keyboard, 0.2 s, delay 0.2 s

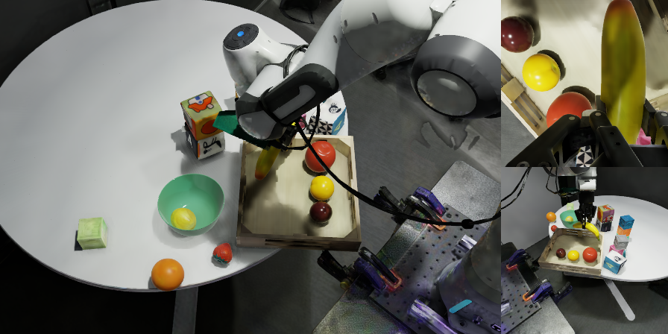R 61 969 726, 23 97 3, -79 17 58, 35. Camera 1110, 0 83 56, 100 0 0

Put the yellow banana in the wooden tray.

> a3 f17 s2 q1 l1 x35
